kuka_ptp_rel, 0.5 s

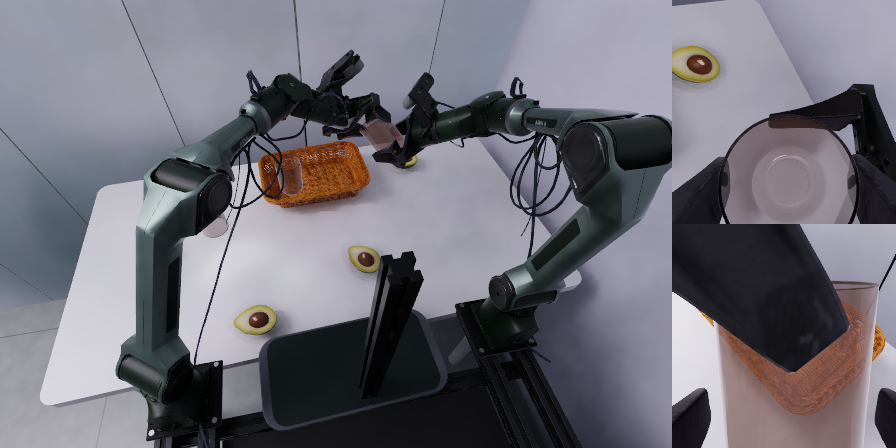R joints -1 88 -54 67 42 -98, 380 -178 230, 53 60 -60, 77 -64 3, 91. L joints -35 125 -116 -51 47 11, 403 -148 270, 16 -85 -51, -46 -52 72, 68. Camera -202 70 727, 60 -13 -79, -22 -98 0

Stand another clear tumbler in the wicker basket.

R: PTP_REL {A1 2.21, A2 -2.94, A3 -1.31, A4 -16.40, A5 9.28, A6 21.58}
R: GRIP(91.4)
L: PTP_REL {A1 2.78, A2 -2.94, A3 2.38, A4 6.08, A5 0.80, A6 3.47}
L: GRIP(62.4)
